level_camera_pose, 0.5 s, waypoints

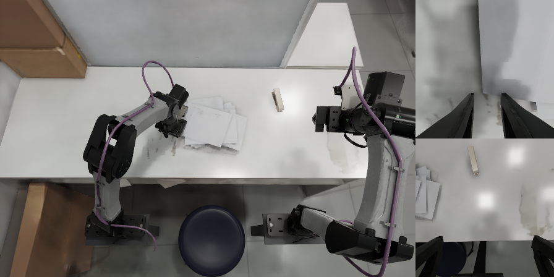R 363 642 305, -1 90 44, 100 2 -2, 90. L -122 923 378, 0 100 2, 94 0 -35, 28. Camera 952, 1 93 36, 100 -1 0
R591660326499590544600502498090 L469731344500600502594500465028

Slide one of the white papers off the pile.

L470731345502600506594501466026
